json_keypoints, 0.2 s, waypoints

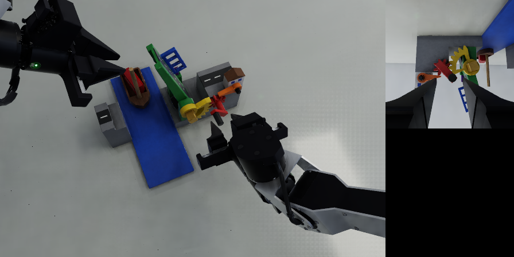R 346 -114 112, 86 14 -50, -16 99 0, 41. L 427 57 244, 16 -73 -67, 98 19 3, 27. Camera 109 2 636, 41 -9 -91, -22 -98 0
{"right": {"points": [243.5, -130.8, 172.1, 351.1, -144.0, 112.2, 341.2, -83.6, 112.4]}, "left": {"points": [407.1, 144.0, 323.7, 449.8, 61.4, 244.3, 403.7, 52.4, 242.8]}}

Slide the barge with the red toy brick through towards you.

{"right": {"points": [222.0, -135.9, 184.6, 330.1, -148.4, 125.1, 319.3, -86.8, 125.5]}, "left": {"points": [417.4, 160.5, 287.2, 463.8, 76.1, 211.8, 417.3, 64.5, 211.4]}}
